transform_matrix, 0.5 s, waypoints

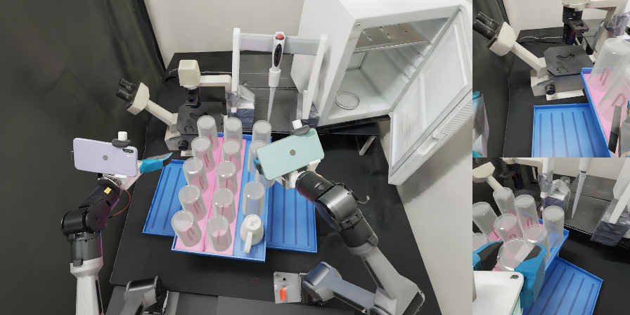R 294 -121 360, 79 26 -56, 32 -95 1, 55. L 356 246 337, 87 -20 -44, -22 -98 0, 116. Camera -124 -20 993, 56 -1 -83, -4 -100 -1
right matrix: 0.527 0.320 0.787 0.294 0.186 -0.947 0.261 -0.121 0.829 0.009 -0.559 0.360; gripper: 0.055
left matrix: 0.435 -0.216 0.874 0.356 -0.092 -0.976 -0.195 0.246 0.896 0.005 -0.445 0.337; gripper: 0.116

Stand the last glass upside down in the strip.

right matrix: 0.584 0.357 0.730 0.304 0.223 -0.934 0.279 -0.085 0.781 0.000 -0.625 0.320; gripper: 0.014
left matrix: 0.435 -0.216 0.874 0.356 -0.092 -0.976 -0.195 0.246 0.896 0.004 -0.445 0.337
